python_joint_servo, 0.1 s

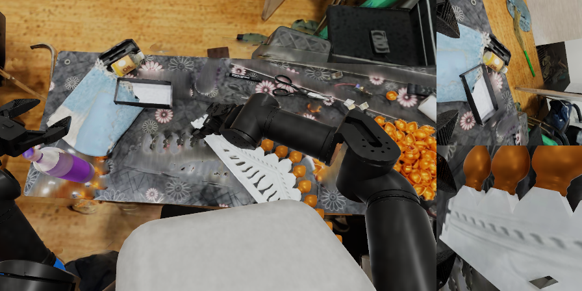R joints -65 -11 96 -69 114 -37 2, 467 106 11, 23 47 -85, -90 44 0, 77. L joints 11 16 46 -131 -18 54 -80, 381 454 253, 76 -29 -58, -37 -93 -2, 92. Camera 159 12 903, 24 2 -97, 10 -99 0
right.servo_j([-1.128, -0.186, 1.683, -1.209, 1.986, -0.653, 0.039])
right.gripper.move(0.077)
left.servo_j([0.199, 0.280, 0.796, -2.284, -0.314, 0.943, -1.394])
left.gripper.move(0.092)

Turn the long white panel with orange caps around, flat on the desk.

right.servo_j([-1.136, -0.178, 1.709, -1.232, 2.010, -0.650, 0.017])
right.gripper.move(0.037)
